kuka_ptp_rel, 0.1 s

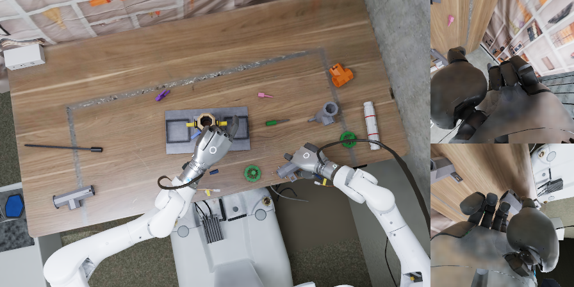R joints -95 -59 24 -119 -41 30 29, 367 -291 64, 0 -1 -100, -95 -31 0, 37, tips -51 -135 240, -50 -186 240, -11 -127 172, 11 -127 167, 23 -134 139. L joints -4 57 94 -135 60 37 2, 507 -64 288, 69 -23 -68, 57 -41 72, 61, tips -80 130 220, -81 206 221, -32 148 127, -13 151 125, 2 166 111. Camera 290 20 1384, 16 -3 -99, -21 -98 0

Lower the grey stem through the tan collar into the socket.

R: PTP_REL {A1 0.95, A2 -0.01, A3 -0.08, A4 1.54, A5 1.95, A6 1.54, A7 -1.37}
R: GRIP(0.0)
L: PTP_REL {A1 -0.87, A2 -0.07, A3 0.64, A4 1.08, A5 2.51, A6 -2.26, A7 0.94}
L: GRIP(59.9)
